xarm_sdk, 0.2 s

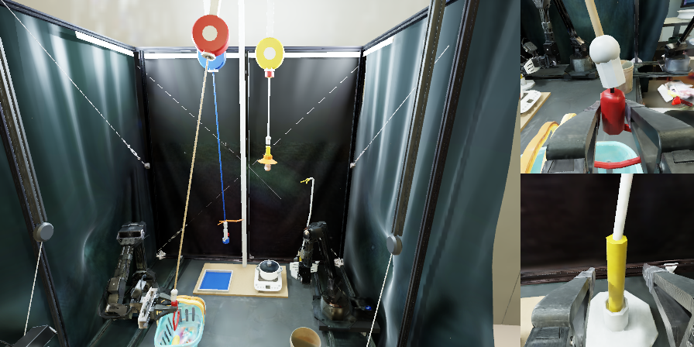R 312 -339 113, 100 -1 -9, -1 -100 -2, 48. L -255 196 279, 18 -98 -1, -98 -18 -4, 20. Camera -999 -168 1026, 96 6 -28, 6 -100 1
right.set_servo_cartesian([311.6, -338.8, 112.8, -167.7, -84.8, -13.0])
right.set_gripper_position(682)
left.set_servo_cartesian([-255.5, 196.0, 279.3, -105.4, -87.5, -154.5])
left.set_gripper_position(279)

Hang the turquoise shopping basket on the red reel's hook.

right.set_servo_cartesian([280.9, -332.3, 116.0, -167.1, -85.0, -12.5])
right.set_gripper_position(697)
left.set_servo_cartesian([-233.8, 202.9, 278.5, -107.0, -87.7, -152.9])
left.set_gripper_position(0)
